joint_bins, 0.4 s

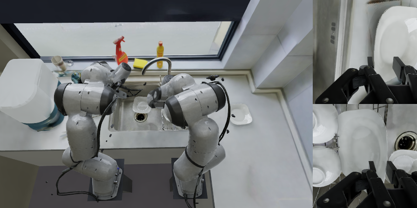R joints 27 15 -9 -145 17 162 1, 446 -114 251, 3 7 -100, 0 100 7, 26. L joints -21 21 15 -127 37 130 -46, 502 300 294, -10 55 -83, -13 82 56, 40. Camera -147 -45 1421, 46 -1 -89, -2 -100 1

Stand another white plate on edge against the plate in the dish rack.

134 110 117 123 111 115 140 116 128 128 128 128 128 128 128 115
